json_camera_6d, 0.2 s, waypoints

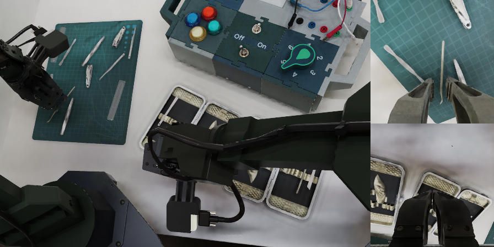R 23 79 674, 14 24 96, -99 -4 16, 0. L -284 -52 800, 18 29 94, 80 51 -31, 13. Camera 712, -18 -29 -94
{"right": {"position": [0.023, 0.079, 0.674], "rotation": [-0.075, 0.971, -0.228, -0.987, -0.040, 0.155], "gripper": 0.000}, "left": {"position": [-0.284, -0.052, 0.800], "rotation": [0.574, -0.806, 0.141, 0.799, 0.514, -0.314], "gripper": 0.013}}

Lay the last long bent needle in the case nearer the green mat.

{"right": {"position": [0.023, 0.079, 0.674], "rotation": [-0.073, 0.971, -0.227, -0.987, -0.038, 0.155], "gripper": 0.000}, "left": {"position": [-0.280, -0.045, 0.805], "rotation": [0.576, -0.806, 0.138, 0.796, 0.514, -0.320], "gripper": 0.014}}
